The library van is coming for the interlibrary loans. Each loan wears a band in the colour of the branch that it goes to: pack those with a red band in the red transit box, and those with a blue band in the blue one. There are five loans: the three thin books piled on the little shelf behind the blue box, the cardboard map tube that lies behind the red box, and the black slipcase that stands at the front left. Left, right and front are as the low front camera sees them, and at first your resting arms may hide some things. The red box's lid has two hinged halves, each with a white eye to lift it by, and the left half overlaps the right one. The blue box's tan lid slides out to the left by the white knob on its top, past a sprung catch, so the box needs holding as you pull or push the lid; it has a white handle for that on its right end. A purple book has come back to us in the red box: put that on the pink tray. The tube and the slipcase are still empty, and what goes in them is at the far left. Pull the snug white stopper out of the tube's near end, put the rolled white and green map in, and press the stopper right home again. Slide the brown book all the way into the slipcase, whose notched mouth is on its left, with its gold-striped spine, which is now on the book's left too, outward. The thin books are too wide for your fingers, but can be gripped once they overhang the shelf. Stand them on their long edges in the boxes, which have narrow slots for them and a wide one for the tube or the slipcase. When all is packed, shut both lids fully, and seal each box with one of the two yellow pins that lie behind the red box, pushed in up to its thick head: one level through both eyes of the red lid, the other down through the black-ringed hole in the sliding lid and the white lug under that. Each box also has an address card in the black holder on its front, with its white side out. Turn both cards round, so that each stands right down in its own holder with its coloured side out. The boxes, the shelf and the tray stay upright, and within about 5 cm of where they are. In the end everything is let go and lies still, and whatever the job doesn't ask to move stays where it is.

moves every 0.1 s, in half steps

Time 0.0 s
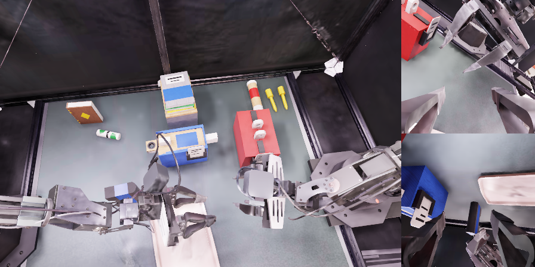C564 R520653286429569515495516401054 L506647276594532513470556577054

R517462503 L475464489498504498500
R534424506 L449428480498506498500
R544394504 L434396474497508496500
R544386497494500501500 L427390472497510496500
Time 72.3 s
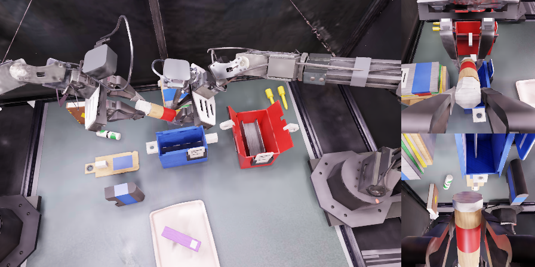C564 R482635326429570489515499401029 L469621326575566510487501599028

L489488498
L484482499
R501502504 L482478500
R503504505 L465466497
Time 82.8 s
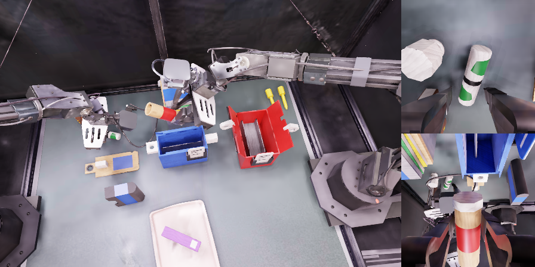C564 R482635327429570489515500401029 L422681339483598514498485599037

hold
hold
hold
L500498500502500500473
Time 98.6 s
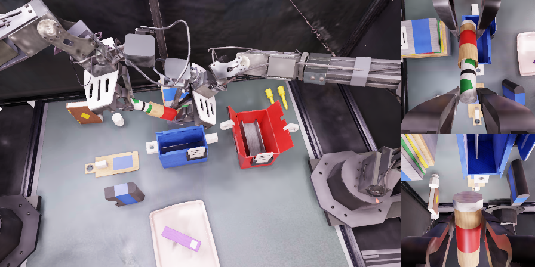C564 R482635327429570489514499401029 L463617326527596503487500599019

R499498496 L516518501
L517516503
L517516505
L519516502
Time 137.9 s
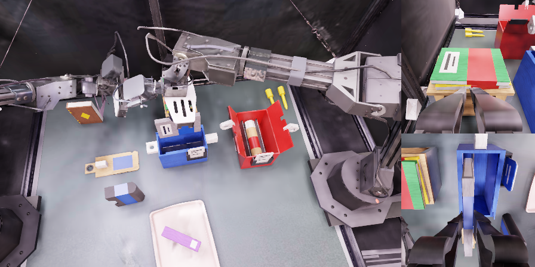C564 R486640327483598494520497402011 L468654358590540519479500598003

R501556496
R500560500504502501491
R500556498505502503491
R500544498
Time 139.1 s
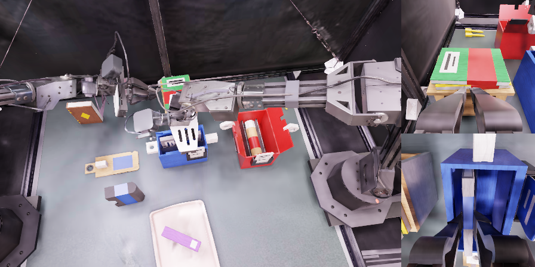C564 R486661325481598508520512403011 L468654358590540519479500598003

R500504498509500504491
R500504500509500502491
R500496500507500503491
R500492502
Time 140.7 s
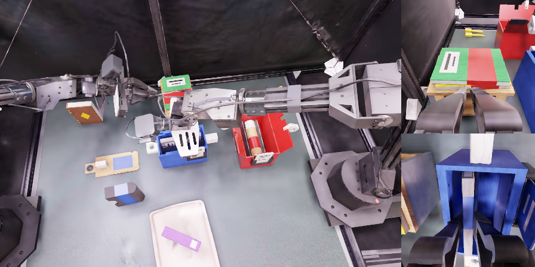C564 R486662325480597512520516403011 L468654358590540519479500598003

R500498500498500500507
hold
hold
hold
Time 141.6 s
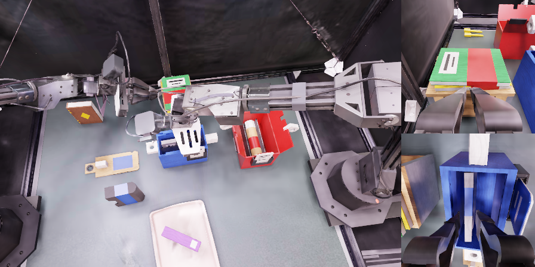C564 R488657324481598511520515403017 L469654358590540517481500598003

R500434498 L509498504
R502434500499504504500 L511498504502506500500
R502428500495506505500 L515498503502506500500
R504416501495506507500 L515496503502506500500
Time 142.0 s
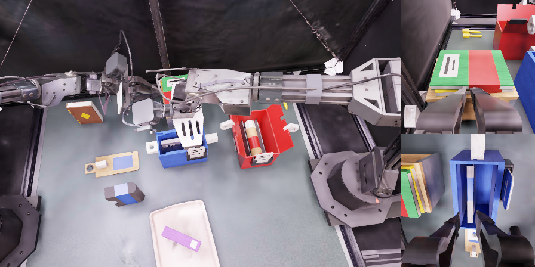C564 R489645323480597510518514403017 L471654360590540515483500599003

R509432515486516513500 L511496502
R511452526477526517500 L508496500
R511474535471532518519 L505498497
R511488536471532518519 L504498497
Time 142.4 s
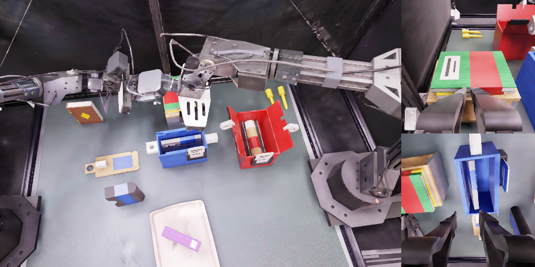C564 R491637327472596501504502400030 L471654360590540515484500599003

R512498530469532518511 L505498497
R512500528469532518500 L505498497
R512502530469532518500 L504498497
R513500532469532518500 L504498497
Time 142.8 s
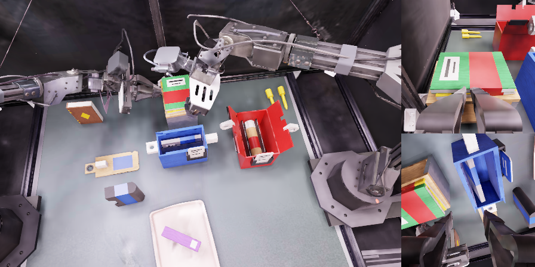C564 R493636332461591490486483402036 L472654360591540514484500599003

R513500532469532518500 L508498498
R510500531469532518500 L515498501
R510502531469530518500 L519498502
R511502533469530518500 L519502502
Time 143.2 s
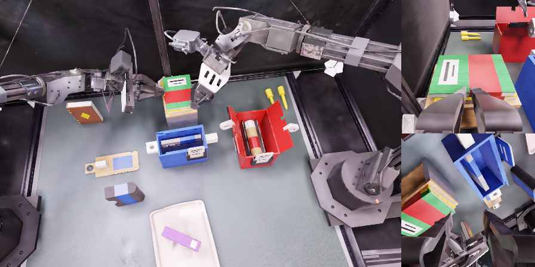C564 R495636338448584482471463412036 L474653360591540514485499599003

R513502532469530518500 L519502502
R511500533469532518500 L519502502
R511500533469532518500 L518502500
R513500532471530518500 L519502502
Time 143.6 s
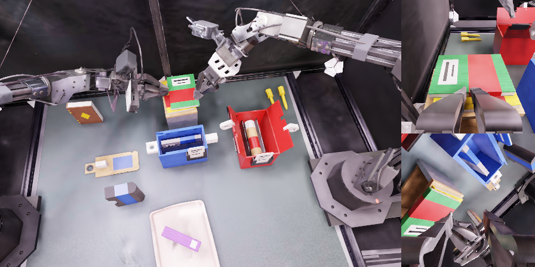C564 R498635343436573479461444427036 L477653361591540514485499599003

R511500533471530518500 L521502502
R511502533469530518500 L521502502
R513500532469530518500 L512502500
R513502534469530518500 L506502499
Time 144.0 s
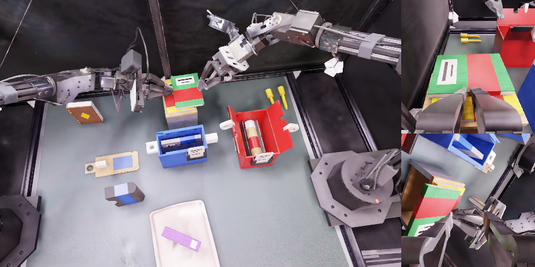C564 R500635349424562479456428446036 L480653361591540514485499599003

R513502534469530518500
R513502534469530518500
R511508533469530520500
R511512533468528523500
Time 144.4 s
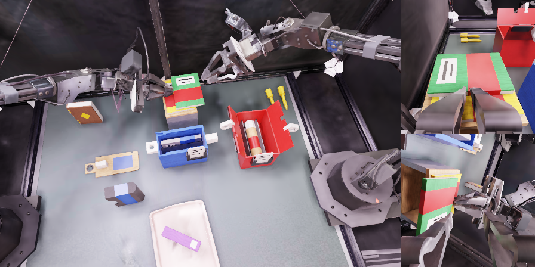C564 R502634355414549484458415468036 L480654361591540514485500599003

R511522533468526525500
R512530530469524527500
R509544525469520531500
R509554523472518534500
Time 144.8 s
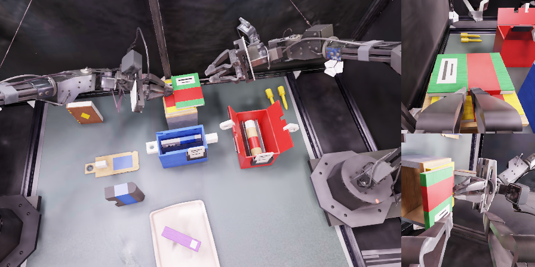C564 R503638359405530490471405487036 L480654361591540514485500599003

R505564515476512535500
R504564509482508534500
R503558505485504529500
R503550504489502525500
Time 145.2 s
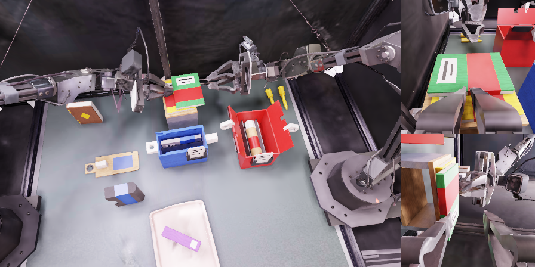C564 R504646361401512492488401495036 L480654361591540514485500599003

R503540504492502520500
R504536501495502515500
R504532501494500511500
R504530499494500511500
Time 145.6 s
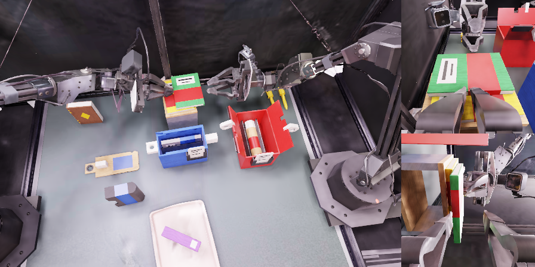C564 R504651361400501492499400498036 L480654361591540514485500599003

R502526502496500511500
R503524504498502511500
R503520504498502511500
R501516504499500506500
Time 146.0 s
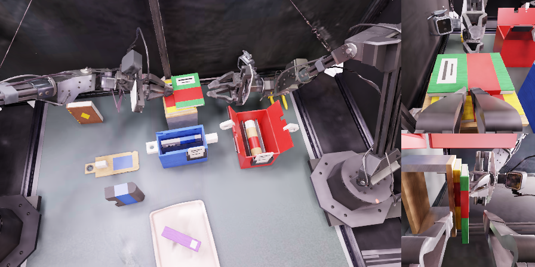C564 R504654361400496492504400499036 L480654361591540514485500599003

R501510504
R501508504
R502508502
R502508502
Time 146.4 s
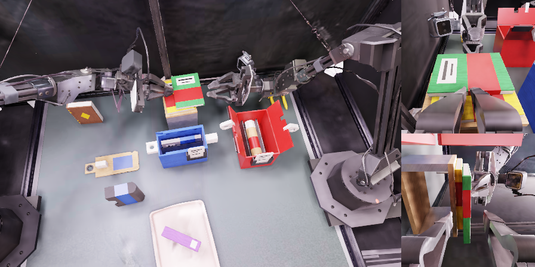C564 R504655361400495492505400499036 L480654361591540514485500599003

R502506502
hold
hold
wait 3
R485500499500502500500
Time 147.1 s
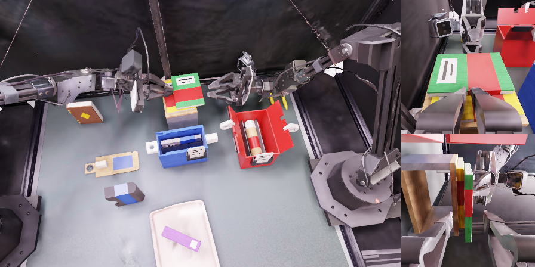C564 R504655362400495492505400499036 L480654361591540514485500599003

R474500501
R467498498500502500500
R472498493
R476500494
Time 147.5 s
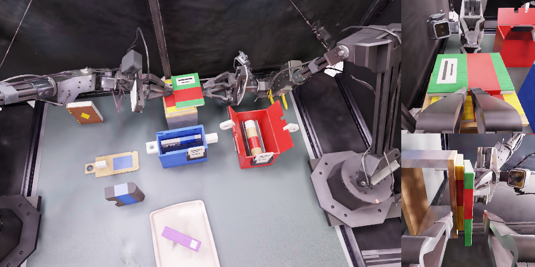C564 R501655362400495494506400499036 L480654361591540514485500599003

R479502496498502500500
R479500496
R476500494
R476498494
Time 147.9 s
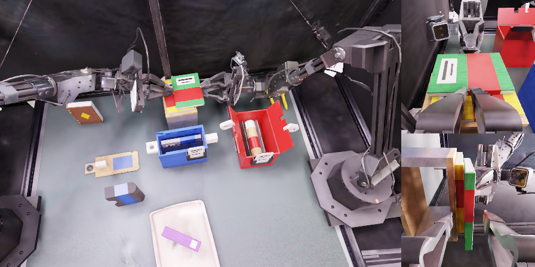C564 R497655363400494495506400499036 L480654361591540514485500599003

R478498494500500500500
R485498495
R491500496
R493500495
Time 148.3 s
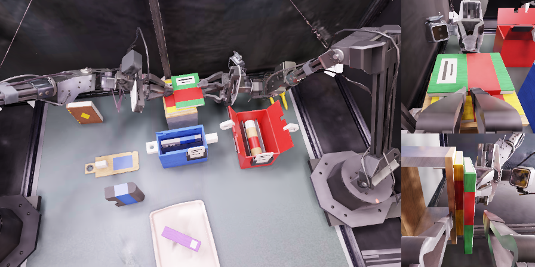C564 R496655363400494496506400499036 L480654361591540514485500599003

R495500493
R495500493
R495500495
hold
hold
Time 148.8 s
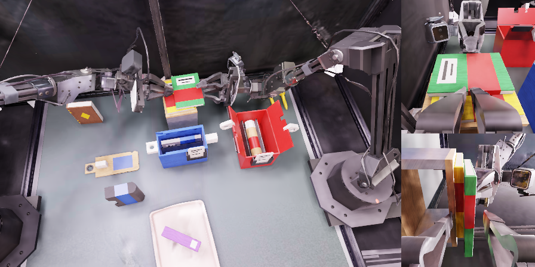C564 R495655362400494495506400499036 L480654361591540514485500599003

hold
hold
R500500498500500500464
R500500498500500500464
R500500500500502500479
